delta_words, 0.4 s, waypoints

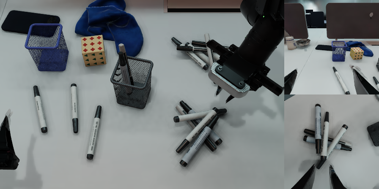R 160 597 376, -39 87 -30, -74 -10 66, 24. L -303 527 275, 4 1 100, 100 -1 -4, 88. Camera 687, -2 85 53, 100 2 0

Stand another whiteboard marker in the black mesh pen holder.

R right 9 down 46 tipnear 2 ccw 3 tipleft 1 open 1 L right 0
